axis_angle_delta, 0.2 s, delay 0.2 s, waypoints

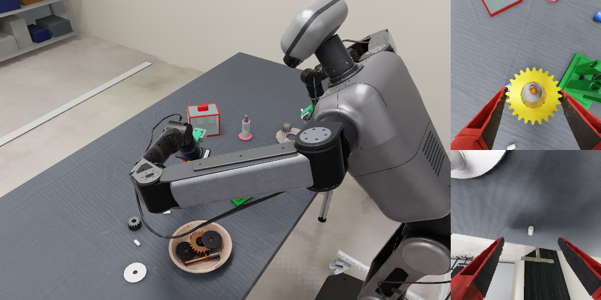R 172 -474 47, -39 -16 -91, 36 -93 0, 89. L 446 78 106, 11 -48 -87, -97 -23 0, 76. Camera -140 808 906, 42 -66 -63, -84 -54 0

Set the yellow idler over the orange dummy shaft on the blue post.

right position: 0.0 0.0 0.0; rotation: -0.37 -0.40 -0.84 0.1; gripper: 9.0
left position: -0.1 -0.2 -0.6; rotation: -0.65 0.10 0.75 0.4; gripper: 3.6
